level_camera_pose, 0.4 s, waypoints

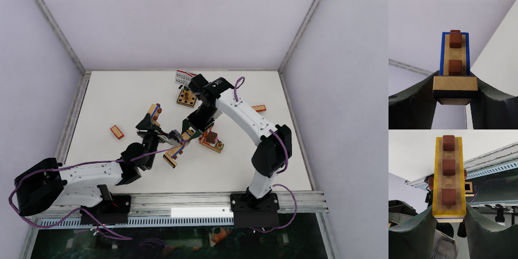R -13 718 369, -37 92 -15, 72 18 -68, 31. L -152 687 429, 20 -9 98, 37 93 2, 31. Camera 928, 2 88 48, 100 -2 0
R497679342463592485572518432031 L462672357520491598537593502031

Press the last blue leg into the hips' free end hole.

R499681343469594487571514431000 L467676343531496595512599501000
